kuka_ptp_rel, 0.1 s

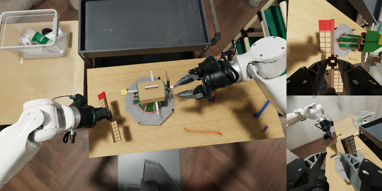R joints 10 -41 -20 -70 77 22 78, 453 -108 324, -17 86 -48, 91 -4 -40, 35. L joints -3 -18 13 -110 -170 37 47, 390 162 204, 13 -52 -84, 21 -82 54, 24. Camera 308 22 861, 24 -1 -97, -4 -100 0

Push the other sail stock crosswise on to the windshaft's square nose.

R: PTP_REL {A1 -0.16, A2 1.38, A3 0.18, A4 -1.89, A5 2.89, A6 3.14, A7 -1.24}
R: GRIP(34.8)
L: PTP_REL {A1 0.03, A2 1.29, A3 -0.57, A4 -0.80, A5 -0.57, A6 0.49, A7 -2.65}
L: GRIP(0.0)
